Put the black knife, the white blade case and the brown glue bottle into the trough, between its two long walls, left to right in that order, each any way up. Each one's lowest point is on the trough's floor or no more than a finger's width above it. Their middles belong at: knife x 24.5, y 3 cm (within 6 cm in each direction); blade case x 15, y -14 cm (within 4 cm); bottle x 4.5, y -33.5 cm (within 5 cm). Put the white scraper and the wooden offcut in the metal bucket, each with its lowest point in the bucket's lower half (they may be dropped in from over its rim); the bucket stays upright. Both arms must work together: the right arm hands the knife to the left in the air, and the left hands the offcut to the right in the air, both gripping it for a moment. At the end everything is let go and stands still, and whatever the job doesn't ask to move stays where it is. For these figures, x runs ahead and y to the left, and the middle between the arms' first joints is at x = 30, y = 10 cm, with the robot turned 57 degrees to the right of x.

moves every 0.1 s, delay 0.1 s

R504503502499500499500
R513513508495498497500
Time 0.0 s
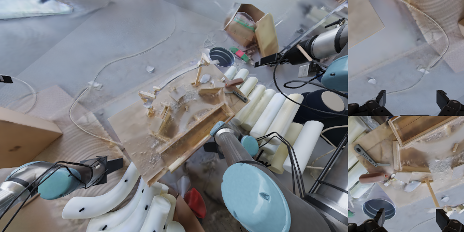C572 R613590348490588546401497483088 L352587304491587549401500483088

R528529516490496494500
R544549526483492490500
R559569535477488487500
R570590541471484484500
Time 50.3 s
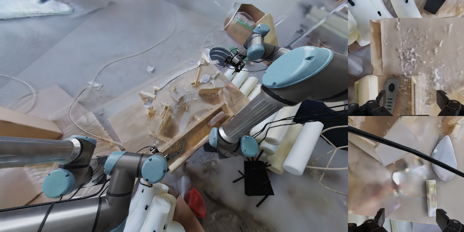C572 R627667411500600500429500570088 L491666235501600503440498580088

R470526535500495500500
R483515518
R492508509
R496504505
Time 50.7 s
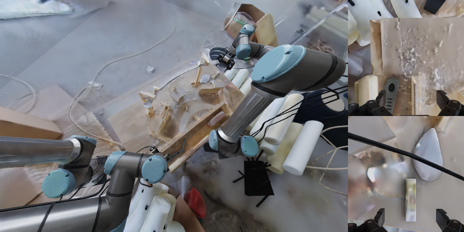C572 R618675421500600500426500567088 L491666235501600503440498580088

R498502503
hold
hold
hold
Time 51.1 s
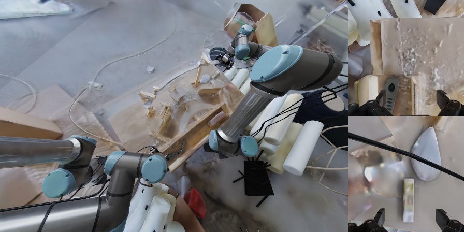C572 R617675422500600500425500566088 L491666235501600503440498580088

hold
hold
R501505499500501500460
R501510499500501500460
R501515499500501500460
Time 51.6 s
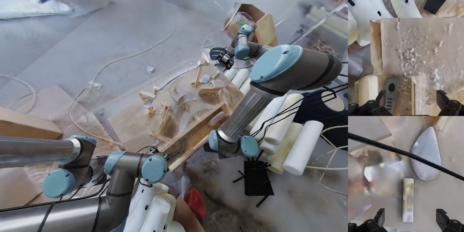C572 R617676423500600500425500566088 L491666235501600503440498580088

R500520498
R500521498500500500472
R500522498500500500486
R500523499
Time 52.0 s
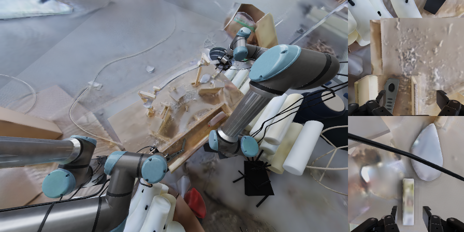C572 R617680422500600500426500567048 L491666235501600503440498580088

R500523499
R500523499
R500523499
R500523499
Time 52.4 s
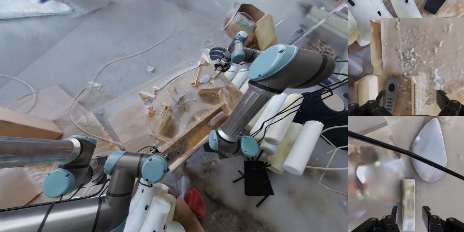C572 R617685422500600500426500567046 L491666235501600503440498580088

R500523498
R500520498
R500517498
R501513499
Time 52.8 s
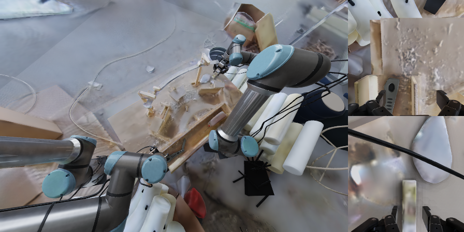C572 R617690422500600500426500567046 L491666235501600503440498580088

R501510499
R500506499500500500460
R500504499500500500460
R500502499500500500460
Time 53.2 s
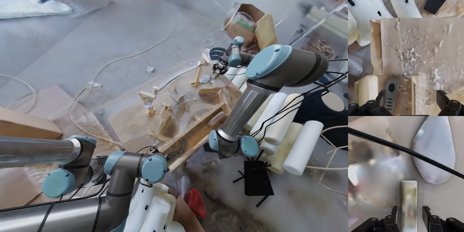C572 R617692422500600500426500567046 L491666235501600503440498580088

R500502499
R500501499499500500467
R500501499499500500475
R506493491499500500475
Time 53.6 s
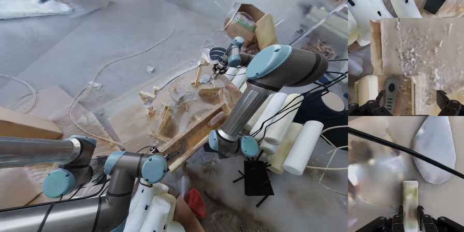C572 R617692422500600500426500567026 L491666235501600503440498580088

R512484483499500500475
R521471470
R529458462
R534449454
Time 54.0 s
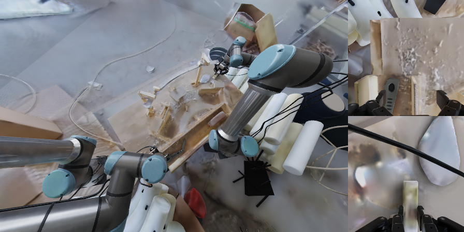C572 R620690419500600499426500567026 L491666235501600503440498580088

R537445450
R539443447501502500490
R541443445501503500490
R542445444501507500490
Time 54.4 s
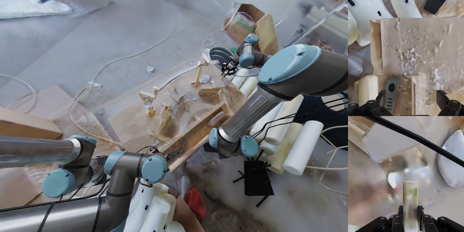C572 R628677407500600499426500567026 L491666235501600503440498580088

R543447443500510500490
R543448443500512500490
R543450443500513500490
R538456450500512500490
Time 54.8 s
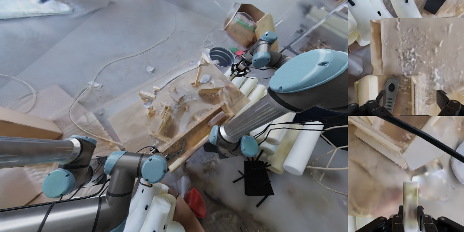C572 R639664394500600500431500572026 L491666235501600503440498580088

R533462457500510500490
R523473470500507500490
R515483481500505500490
R508490489
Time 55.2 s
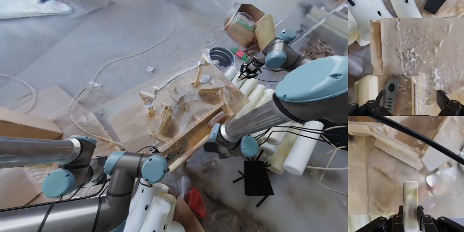C572 R647655383500600500438500578026 L491666235501600503440498580088

R504494495
R502496497
R501497499
R500498499
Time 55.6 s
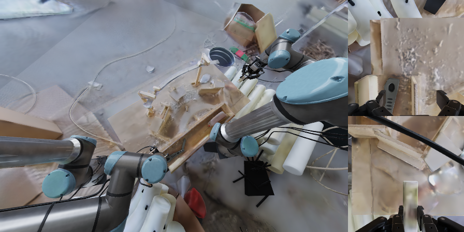C572 R648654382500600499439500579026 L491666235501600503440498580088

hold
hold
hold
hold
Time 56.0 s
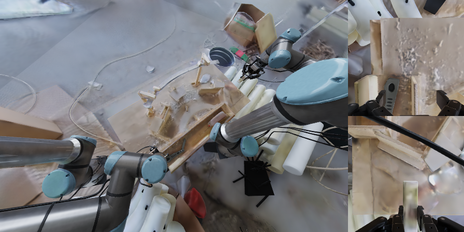C572 R648653381500600500439500579026 L491666235501600503440498580088

hold
R493500499
R474499495
R445497488
R411495476
R379495460
R398496464
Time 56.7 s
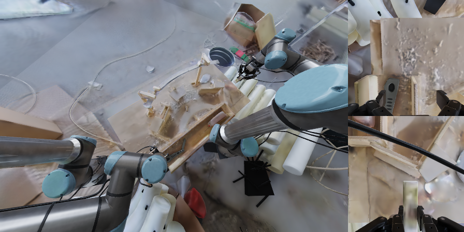C572 R637653379500600500439500579026 L491666235501600503440498580088

R381497446
R369500426
R394501436
R383505413
